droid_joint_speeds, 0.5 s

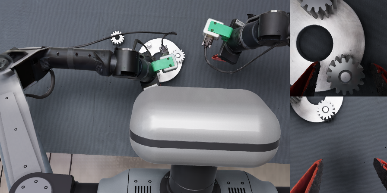R joints 27 138 -55 -21 -70 17, 386 -131 129, 12 31 -94, 93 -37 0, 61. L joints -9 151 -58 41 72 -22, 327 49 26, 11 -33 -94, -95 -31 0, 61. Camera 100 71 1082, 15 0 -99, 2 -100 0

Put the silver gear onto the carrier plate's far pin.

[0.00, 0.00, 0.00, 0.00, 0.00, 0.00, 0.28, -0.14, -0.03, 0.08, -0.13, 0.02, -0.05, 0.28]
